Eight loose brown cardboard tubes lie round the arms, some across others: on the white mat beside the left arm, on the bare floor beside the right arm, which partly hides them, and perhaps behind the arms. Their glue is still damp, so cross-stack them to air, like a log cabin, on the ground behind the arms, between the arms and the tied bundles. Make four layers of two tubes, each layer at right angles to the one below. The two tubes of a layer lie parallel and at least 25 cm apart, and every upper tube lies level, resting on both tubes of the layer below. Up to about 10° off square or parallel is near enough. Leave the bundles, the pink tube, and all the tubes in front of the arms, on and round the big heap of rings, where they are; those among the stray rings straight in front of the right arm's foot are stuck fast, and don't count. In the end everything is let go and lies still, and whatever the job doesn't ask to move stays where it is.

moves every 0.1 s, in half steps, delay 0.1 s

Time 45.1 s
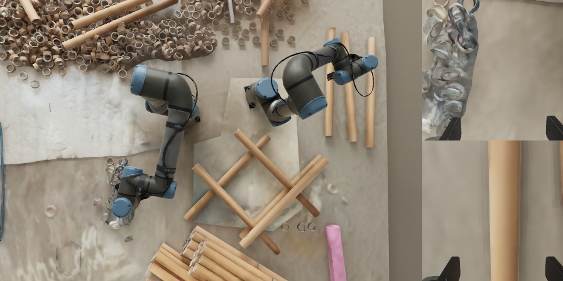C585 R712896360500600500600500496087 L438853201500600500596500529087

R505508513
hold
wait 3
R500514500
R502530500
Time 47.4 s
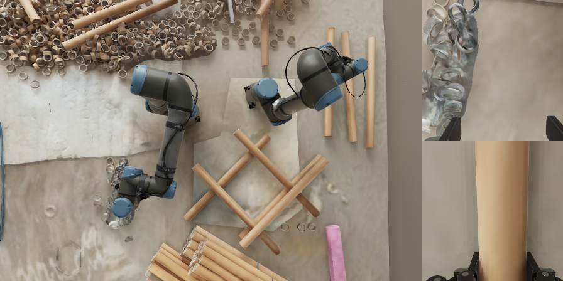C585 R713915362499600500600501496046 L438853201500600500596500529087

R500488500
R502488500
hold
hold
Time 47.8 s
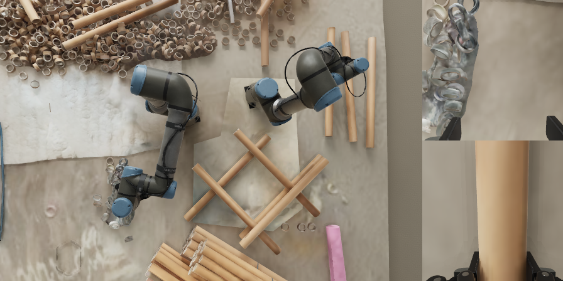C585 R713914362499600500600501496046 L438853201500600500596500529087

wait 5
R500480500
R500460500
R500420496
R497396492
R491370473500502500490
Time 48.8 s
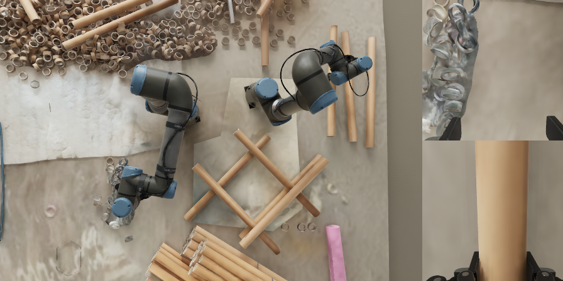C585 R713902361499600500600501496046 L438853201500600500596500529087

R485364454500504500490
R474374423500506500490
R466390404500508500490
R454420383500508500490
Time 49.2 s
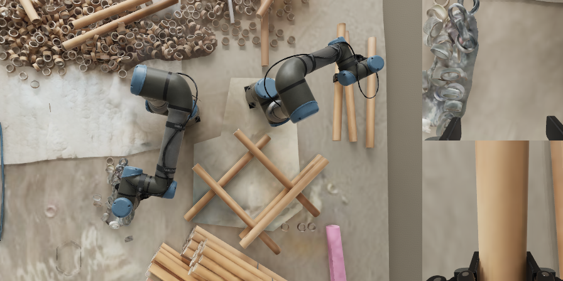C585 R707877347499600500600501492046 L438853201500600500596500529087

R449436374500510498490
R436462366500510498490
R428476366500512500490
R417492369500514502490
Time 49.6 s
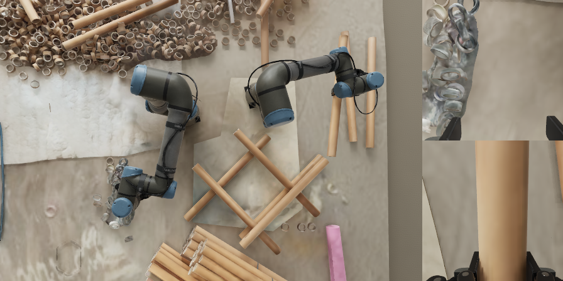C585 R698870326500600500599500486046 L438853201500600500596500529087

R415498370500516500490
R404502377500518500490
R402502381500518500490
R393502388500520500490
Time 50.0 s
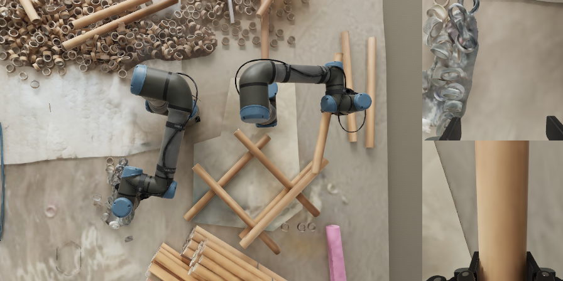C585 R681870304500600501597501476046 L438853201500600500596500529087

R389502392498520500490
R380502401498522500490
R377502407500522502490
R370502414500524500490
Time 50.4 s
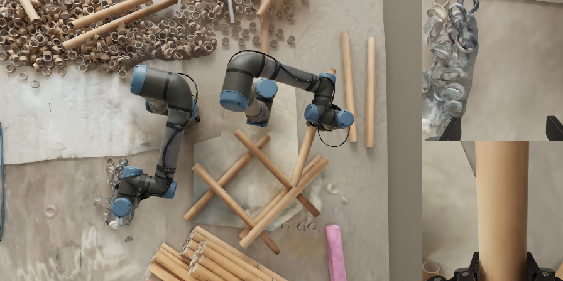C585 R661870285500600500593500463046 L438853201500600500596500529087

R368502418500524500490
R365502423500524500490
R363504425500524502490
R363504429500524500490
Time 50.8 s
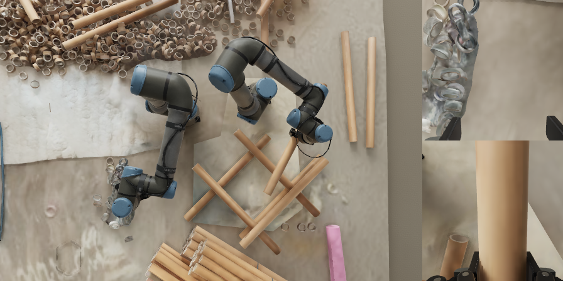C585 R637870271500600500586500449046 L438853201500600500596500529087

R360502431500522500490
R362502431500520500490
R362502431500520500490
R363506427500518500490
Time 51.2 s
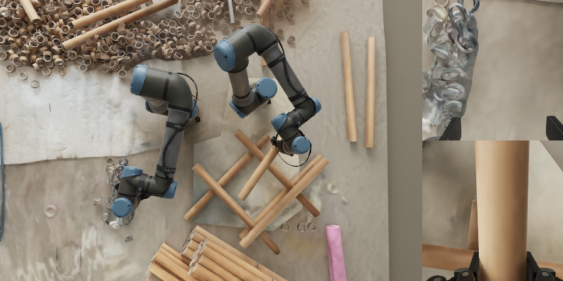C585 R612870259500600500579500438046 L438853201500600500596500529087

R363506427500518500490
R368510422500514500490
R370510420500512500490
R373516412500508500490
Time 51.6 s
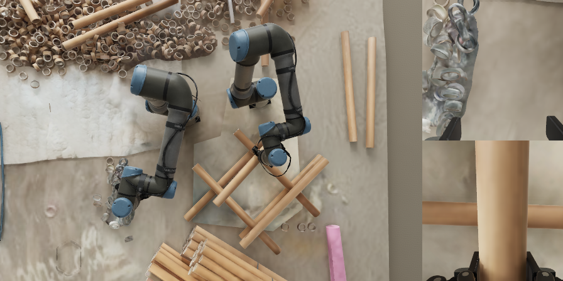C585 R588871245500600500572500431046 L438853201500600500596500529087

R377518409500506500490
R386528401
R392532398
R411544406
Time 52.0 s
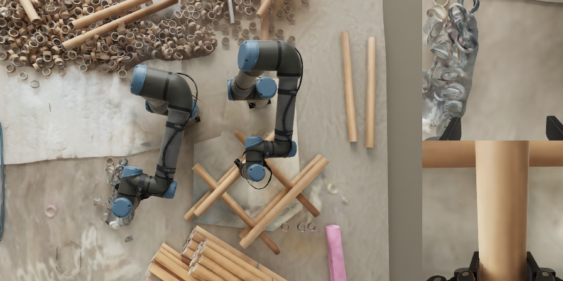C585 R566875227500600500571500429046 L438853201500600500596500529087

R428550418
R459552447
R475548467
R493530489
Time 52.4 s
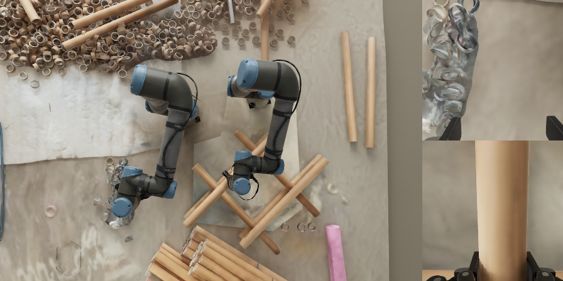C585 R557883216500600500571500429046 L438853201500600500596500529087

R496516498
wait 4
R500506500
R500510500
R500520500
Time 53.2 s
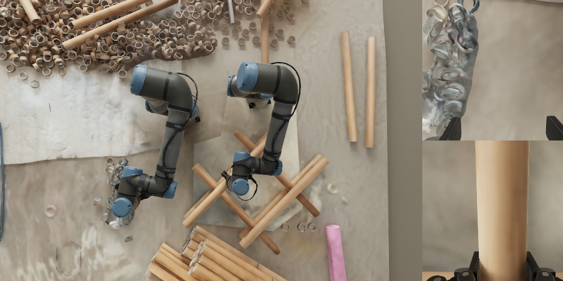C585 R556886216500600500571500429046 L438853201500600500596500529087

R500526500502502500490
R500526500
R500522500
R500518502
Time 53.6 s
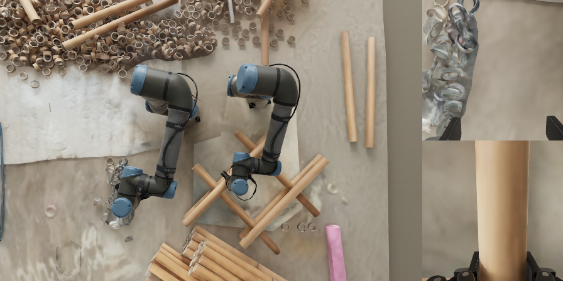C585 R556890216500600500570500429046 L438853201500600500596500529087

R500516502
R500510500500500500528
R498508500500500500528
R498504500500500500528
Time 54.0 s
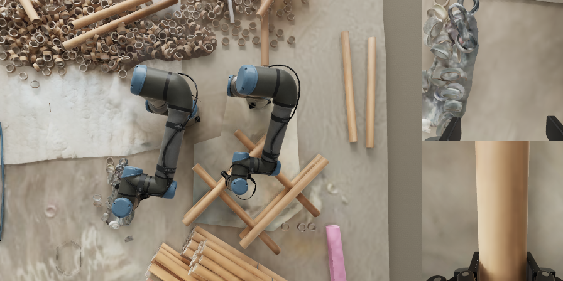C585 R556892216500600500570500429053 L438853201500600500596500529087

R500504502500500500520
R500502500500500500508
hold
hold
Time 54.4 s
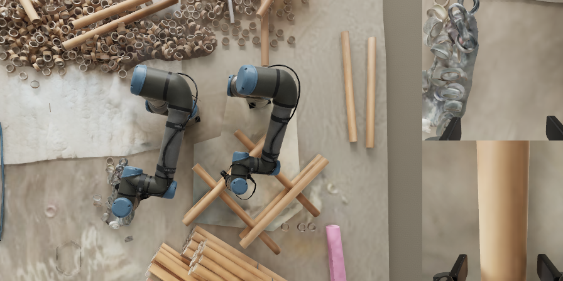C585 R556892216500600500570500429074 L438853201500600500596500529087

hold
R500480500500500500513
R500458500500500500513
R521426510500500500512
R540410522
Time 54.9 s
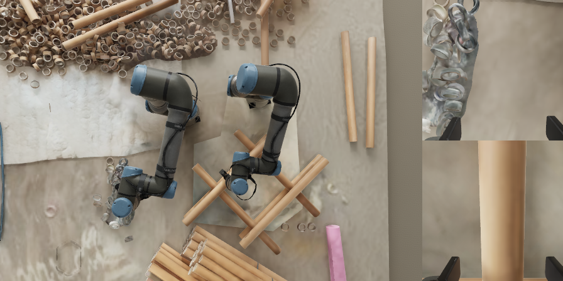C585 R556886216500600500570500428087 L438853201500600500596500529087

R585424547500498500500
R614448566
R638474581500492500500
R636480583500490502500
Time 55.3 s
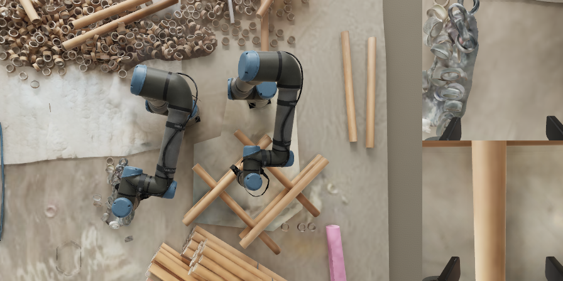C585 R575875227500600500571500430087 L438853201500600500596500529087

R636488583500486502500
R636490585500486500500
R636492585500484500500
R638494587500482500500
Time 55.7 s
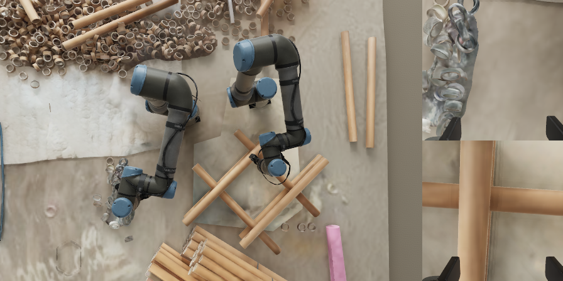C585 R603873243500600500578500437087 L438853201500600500596500529087

R638496587500478500500
R636498587500478500500
R633498589502476500500
R633500589502476500500
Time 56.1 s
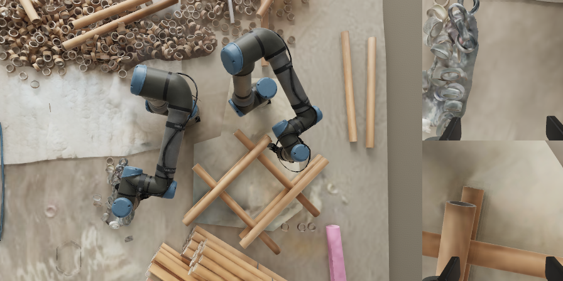C585 R627872259500600500586500449087 L438853201500600500596500529087

R633500591500474500500
R633502591500474500500
R631502592500474500500
R629502592500474500500
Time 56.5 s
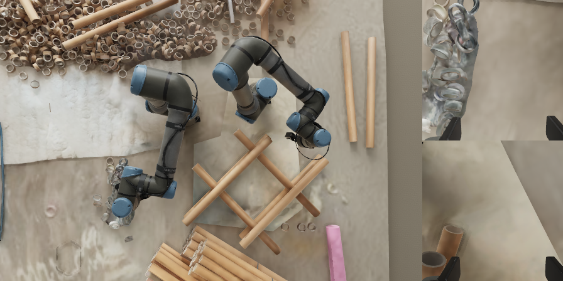C585 R648872273500600500593500462087 L438853201500600500596500529087

R629502596500474500500
R631502596500474502500
R631502596500476500500
R628504598500476500500
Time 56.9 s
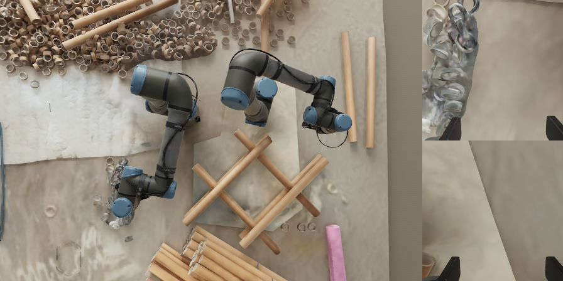C585 R672872290500600500597500477087 L438853201500600500596500529087

R626508600500478500500
R626512602500478500500
R624518602500480500500
R622522601500480500500
